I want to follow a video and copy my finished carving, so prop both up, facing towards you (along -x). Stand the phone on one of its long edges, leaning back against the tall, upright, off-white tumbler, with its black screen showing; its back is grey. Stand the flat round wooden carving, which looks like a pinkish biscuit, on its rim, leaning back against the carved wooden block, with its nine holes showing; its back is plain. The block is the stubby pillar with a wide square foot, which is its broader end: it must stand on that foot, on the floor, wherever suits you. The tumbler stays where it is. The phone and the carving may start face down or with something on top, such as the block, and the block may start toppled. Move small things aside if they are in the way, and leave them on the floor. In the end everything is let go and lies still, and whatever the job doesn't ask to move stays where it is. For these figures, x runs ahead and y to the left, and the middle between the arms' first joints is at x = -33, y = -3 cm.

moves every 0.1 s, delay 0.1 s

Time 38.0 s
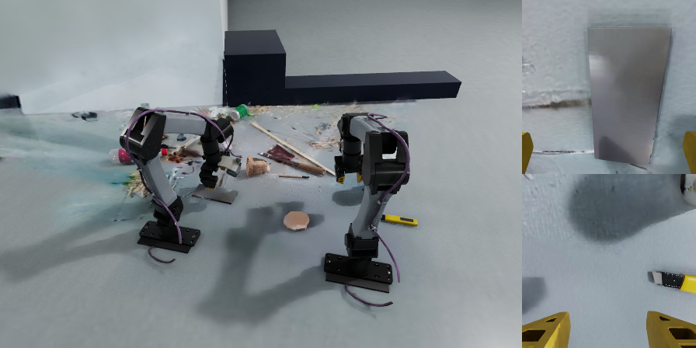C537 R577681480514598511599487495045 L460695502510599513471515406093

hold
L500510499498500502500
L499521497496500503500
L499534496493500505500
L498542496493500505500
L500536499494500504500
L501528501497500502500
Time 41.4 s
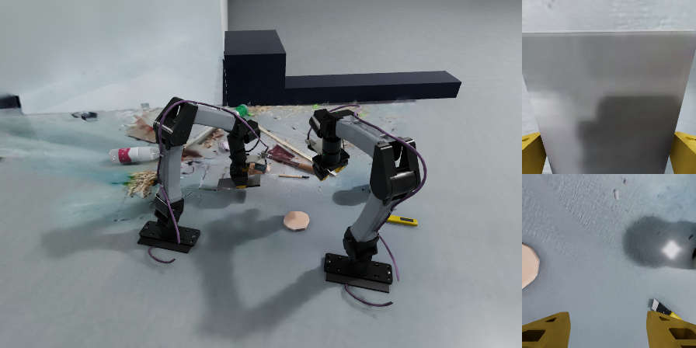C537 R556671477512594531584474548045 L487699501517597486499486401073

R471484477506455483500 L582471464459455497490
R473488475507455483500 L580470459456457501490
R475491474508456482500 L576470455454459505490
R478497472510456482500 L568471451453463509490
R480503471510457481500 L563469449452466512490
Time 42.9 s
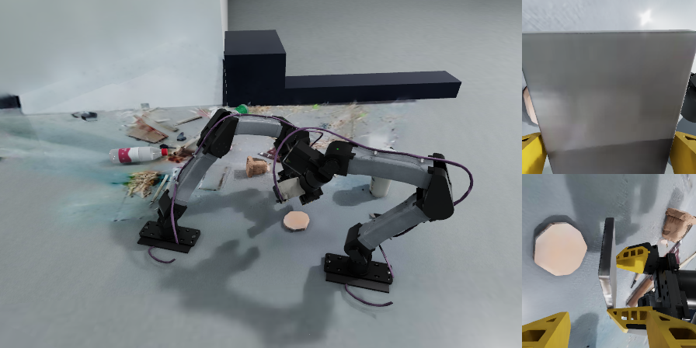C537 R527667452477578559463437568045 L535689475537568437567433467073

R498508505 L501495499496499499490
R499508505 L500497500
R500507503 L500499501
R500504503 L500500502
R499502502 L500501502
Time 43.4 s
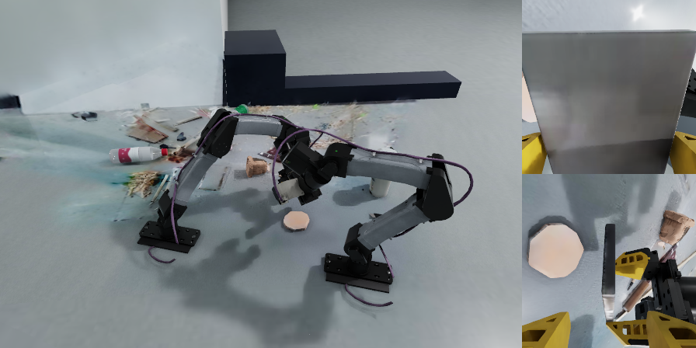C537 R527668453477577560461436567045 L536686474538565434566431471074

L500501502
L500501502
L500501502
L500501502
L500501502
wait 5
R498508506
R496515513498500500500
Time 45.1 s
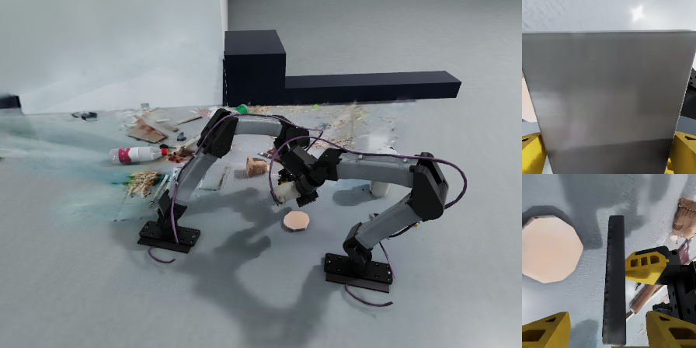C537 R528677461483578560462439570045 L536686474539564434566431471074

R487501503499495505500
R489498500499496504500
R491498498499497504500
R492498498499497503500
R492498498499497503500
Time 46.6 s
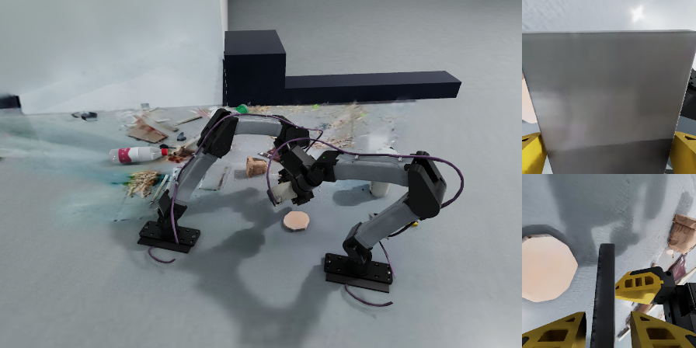C537 R523679462476578558462438569017 L536686474539564434566431471074

R500499500500501500490
R500499500500501500490
R500499500500500500490
L500501499501500500521
L500501499501500500521
L500501499501500500516
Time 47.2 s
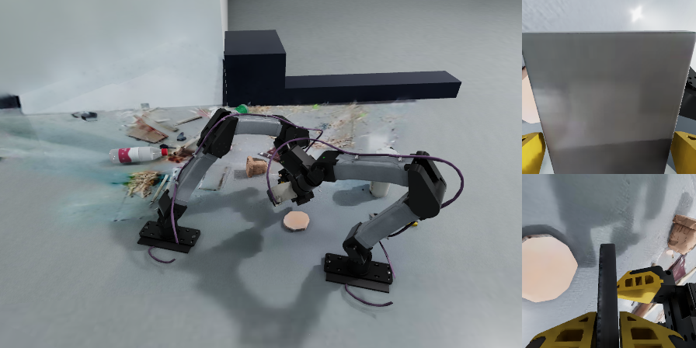C537 R523679462476578557462438569010 L536686474539564434566430471085

R501498501
R501498501 L494492508
R501498501 L489484517
R501497501 L479480537508504500496
R500497502 L472480555516507498500
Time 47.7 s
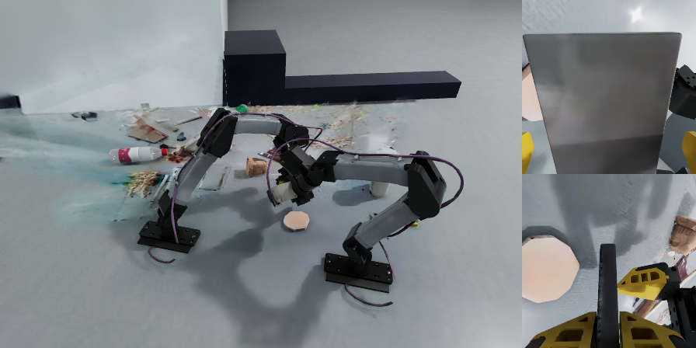C537 R523679462476579557461439569010 L536684477540565435565430471092

R509499510499505496491 L464500564527514498500
R517501520497510492491 L459519564534519501500
R536505535491518483491 L456529563539524505500
R550508544487523477491 L457529567543528506500
R566512544481526473491 L454522575544530509500
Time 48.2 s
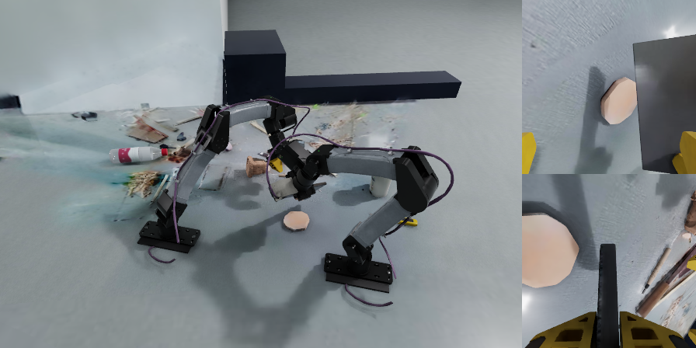C537 R529681470491584554466447578010 L525683502537583457556444439090

R577515537477526472491 L451517581545531511500
R586517526472525473491 L449509584543531514500
R591517516468524474491 L447505583541531518500
R593516504465523477491 L455499570534527517500
R594516494461522480491 L464496558528523516500
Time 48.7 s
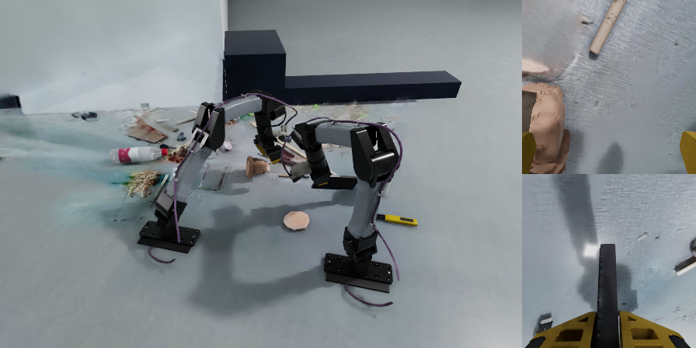C537 R558687490531592523492478597010 L507688529516599493536488408090

R591516482459521484491 L478496538519516511500
R587515474457520488491 L489495524512511507500
R566514473464513492491 L495496515508507504500
R546511477470507495491 L497496512506504502500
R522503477477501497491 L498497510505503502500
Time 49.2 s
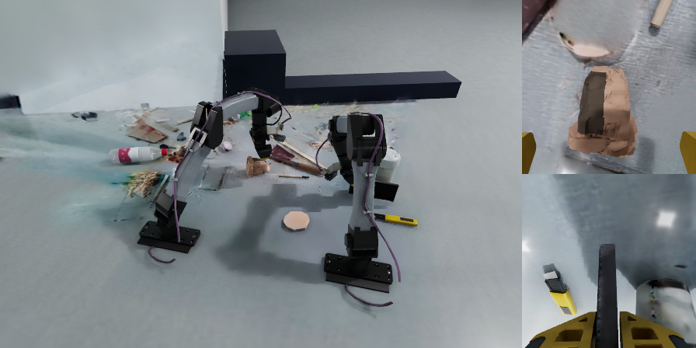C537 R591697494543588478524512596010 L500688538505600507522506403090

R508497478482497498491 L498497509504502501500
R503494476484497498491 L498497508503502501500
R503493475485497498491 L499498506
R503493476485498498491 L499500504
R504493477486498498491 L499503501
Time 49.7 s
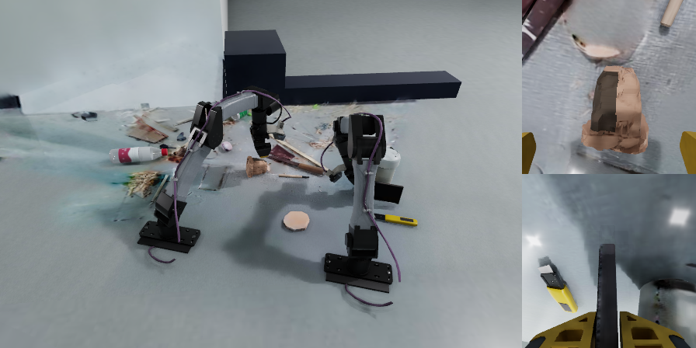C537 R594699494543586473525518595010 L499686540505599511519510402090

R503494478487498498491 L499504500
R502495482489498498491 L500504499
R501497485491499499491 L500503499
R500498488493499500491
R500499492496500500491
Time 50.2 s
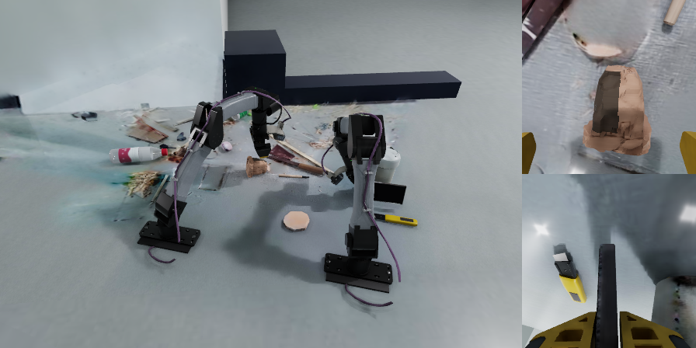C537 R595697490545583466524525594010 L499687540504599511519510402090

R499499495
R499500497
hold
hold
hold
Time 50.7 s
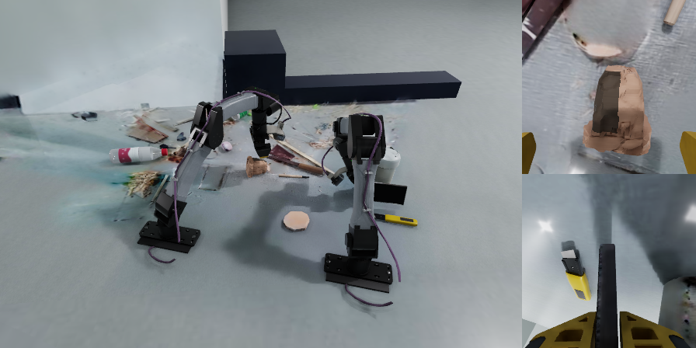C537 R595697488545582464524528593010 L499687540504599511519510402090

R502507507
R504513515500500501491
R505520521
R507523526
R506520522503500501491
R505517520505500501491
R505511516506501501491
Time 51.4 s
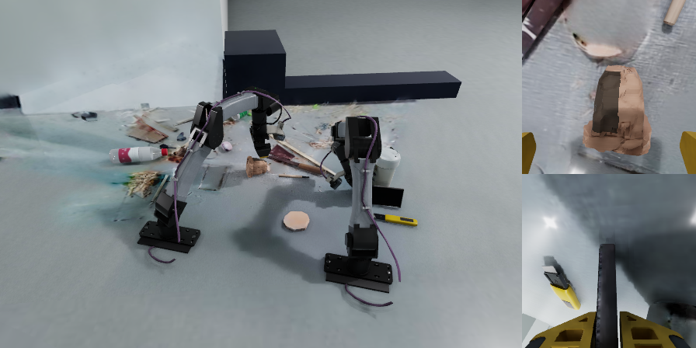C537 R595704492545580460522533592010 L499687540504599511519510402090

R505510514506501501491
R505510514506502501491
R505509514506502501491
R504510514506502501491
R504510514506502500491
R503509513506502500491
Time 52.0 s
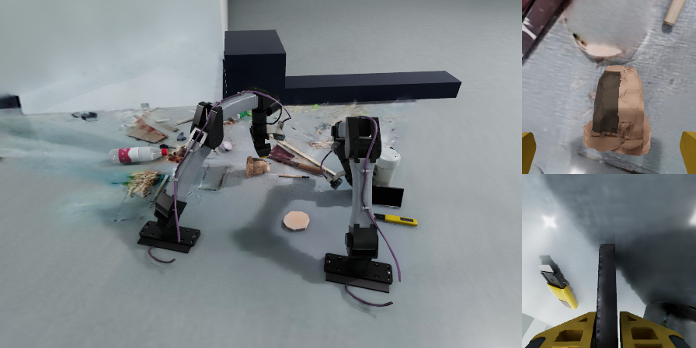C537 R596704493545580460522533592010 L499687540504599511519510402090

R502509511506501500491
R501509510506501500491
R501509510506501500491
R500509510506501500491
R501508512506501500491
R502507514506501500491
R502508515506501500491
R502509515505501500491
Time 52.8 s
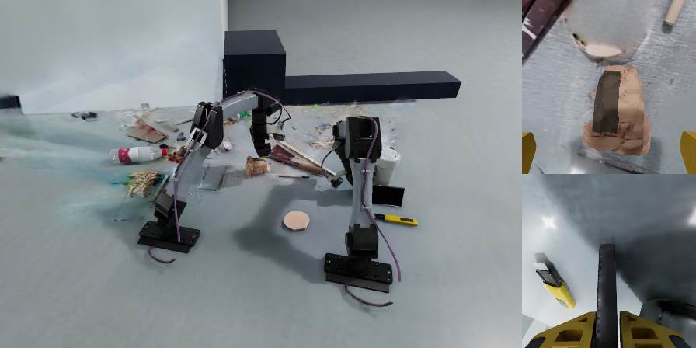C537 R597704494545580461522532592010 L499687540504599511519510402089

R500509512505501501491
R499509510504501501491
R499509510505501501491
R499509510505501500491
R499509510505501500491
R499509510505501501491
R499509510505501501491
R499509510505501501491
R499505506503501500529
R500501501501500500529
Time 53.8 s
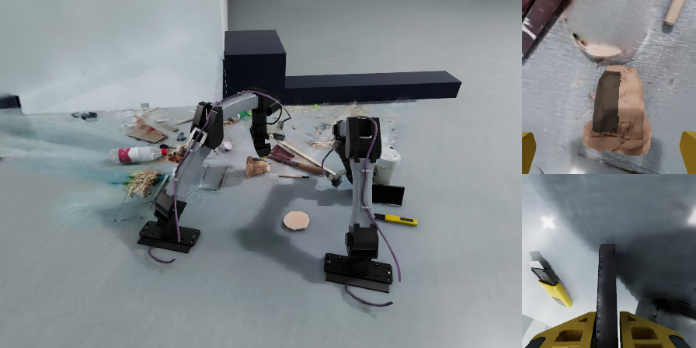C537 R597704495545580461522532592013 L499687540504599511519510402089

R499500500500500500522
R499495497
R491490500501500501500
R484485503504500501500
R470476507508501503507
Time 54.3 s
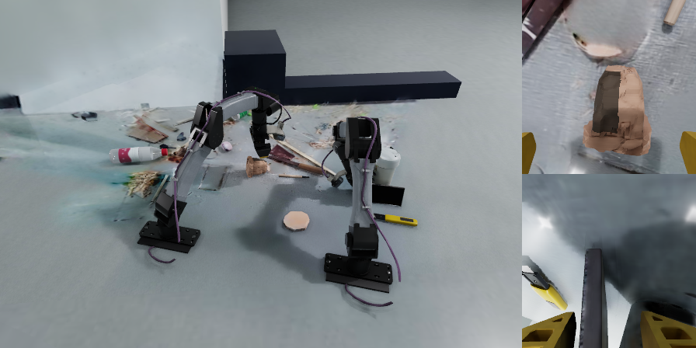C537 R598705496546581463522530593038 L499687540504599511519510402089

R459467510512501506507
R449460499515501519500
R447454485515502531500
R450452475515501538500
R451457474514497541500
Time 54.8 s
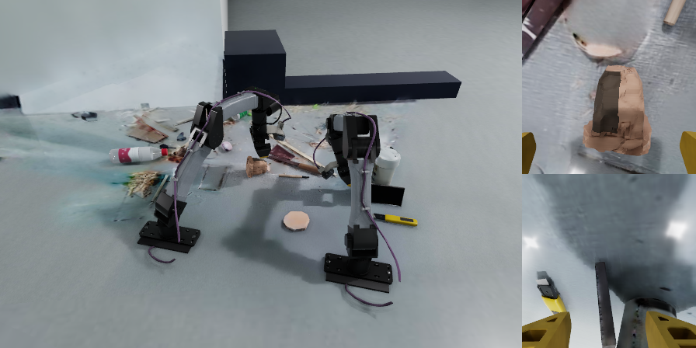C537 R586697498535590475519520596044 L499687540504599511519510402089

R457471479512495536500
R461479484510495531500
R469486491507495522500
R477489495505496515500
R483491496504497511500
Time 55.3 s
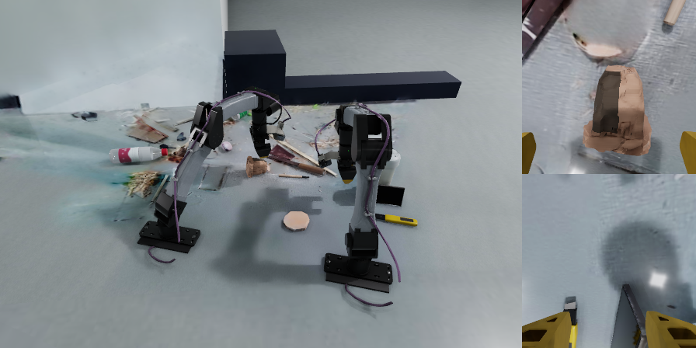C537 R576689492506599486511514598044 L499687540504599511519510402089

R486491495503498509500
R487491494503499508500
R488491494503499507500
R490491495503499506500
R493493498502500504500
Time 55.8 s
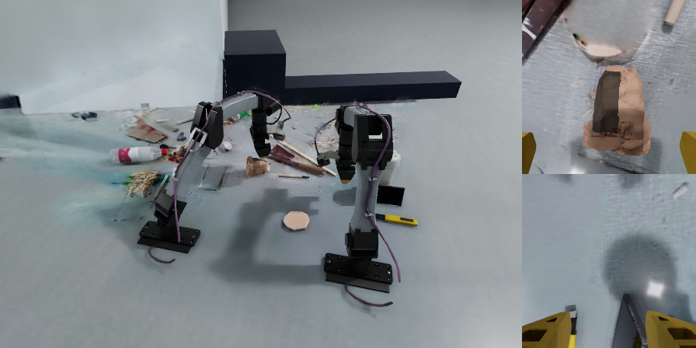C537 R574688492501599487509513599044 L499687540504599511519510402089

R496497499
R498500499
hold
hold
hold
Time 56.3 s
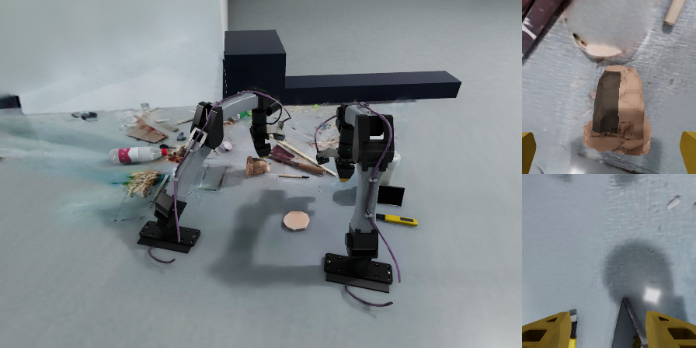C537 R572686492497599489508511599044 L499687540504599511519510402089

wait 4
L499511499498500502500
L498523498496500504500
L496540497493500506500
L495555495490501509500
L496553496491501509500
L497543497492501507500
L497529498494501505500
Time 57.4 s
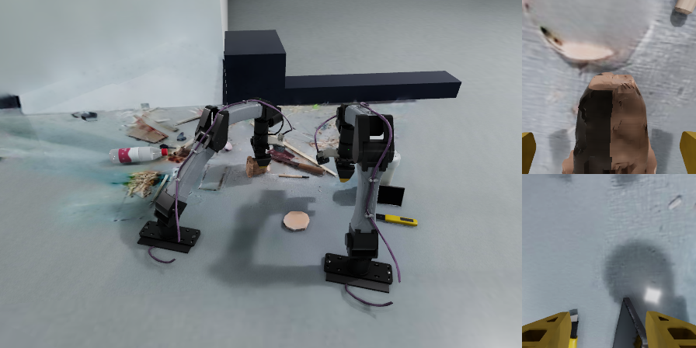C537 R572686491497599489508511599044 L498701539497600503519503402089

L498522499495501504500
L499514500497501503500
L499507501
hold
hold
